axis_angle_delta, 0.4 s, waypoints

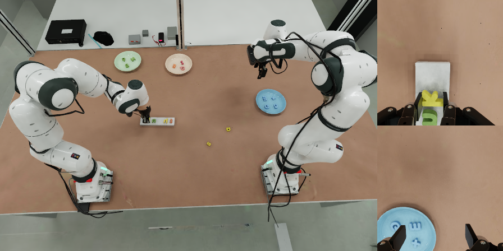R 548 -461 183, -1 1 -100, 100 3 -1, 89. L 328 234 35, 0 0 -100, 100 -3 0, 33. Camera -311 2 1197, 45 -2 -89, -4 -100 0

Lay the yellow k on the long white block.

right position: 0.0 0.0 0.0
left position: -0.2 0.2 0.0; rotation: -0.40 0.26 -0.88 0.1; gripper: 7.3
